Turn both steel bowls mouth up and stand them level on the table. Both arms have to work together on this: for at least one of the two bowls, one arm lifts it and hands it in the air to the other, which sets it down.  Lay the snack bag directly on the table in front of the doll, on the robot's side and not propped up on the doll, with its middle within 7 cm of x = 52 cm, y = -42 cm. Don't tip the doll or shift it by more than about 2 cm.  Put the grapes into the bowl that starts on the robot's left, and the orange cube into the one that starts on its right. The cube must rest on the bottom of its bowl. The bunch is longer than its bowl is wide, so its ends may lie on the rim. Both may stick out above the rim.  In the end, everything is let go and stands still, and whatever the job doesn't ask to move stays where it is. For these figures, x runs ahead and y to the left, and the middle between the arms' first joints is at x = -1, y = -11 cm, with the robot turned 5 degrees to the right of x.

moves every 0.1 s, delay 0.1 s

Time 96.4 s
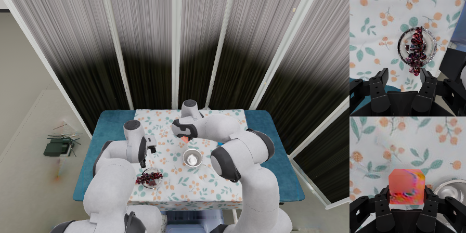C551 R521762414498600499572500431051e558638321 L457738359501600496528496404055e459620256

R520489447
R520488446
R519488448
R519489449
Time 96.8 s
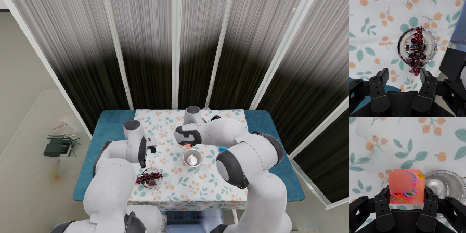C551 R524763403499600499572500431051e561632314 L457738359501600496528496404055e459620256

R517489453
R515489458
R513490464
R511490468
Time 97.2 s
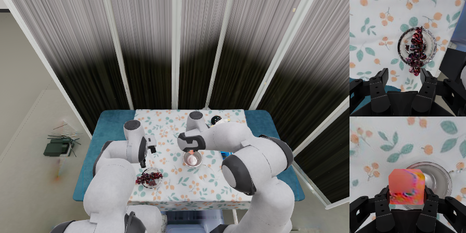C551 R528762394499600499572500431051e563628308 L457738359501600496528496404055e459620256

R510491472
R509491474
R509491475
R508492476
